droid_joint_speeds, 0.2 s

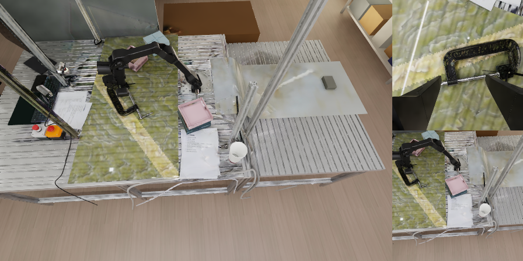R joints -72 119 115 -68 1 -4, 447 141 176, 29 8 -95, 36 -93 3, 69. Camera 2 865 1084, 0 -45 -89, -100 0 0

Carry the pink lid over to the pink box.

[0.97, -0.35, -0.30, -0.25, 0.00, -0.06, 0.20]
